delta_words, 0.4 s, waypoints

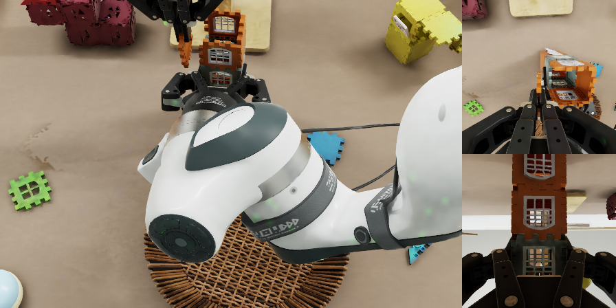R -12 754 575, 10 41 91, -99 0 11, 54. L -61 665 569, 9 100 -3, 99 -9 -12, 6. Camera 867, 0 86 51, 100 0 0

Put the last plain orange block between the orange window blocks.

R right 0 tipaway 0 close 40 L right 9 down 4 away 11 tipaway 1 tipright 1 close 6
